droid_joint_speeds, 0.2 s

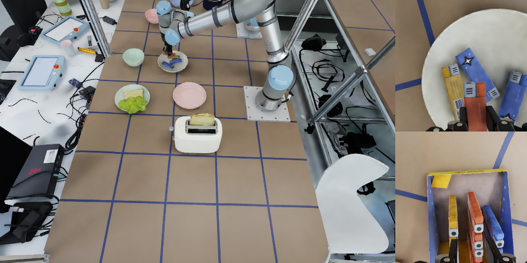R joints 80 -83 123 -143 -79 -207, 537 -282 122, 25 15 -96, -32 94 6, 33. L joints -105 -123 -88 -59 84 179, 602 41 72, -4 -10 -99, 24 97 -11, 24. Camera 456 1138 999, -4 -49 -87, -100 -1 5

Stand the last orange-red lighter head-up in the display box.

[0.02, -0.01, 0.01, -0.02, 0.18, 0.16, 0.62, 0.04, 0.06, -0.07, 0.04, -0.18, -0.48, 1.00]
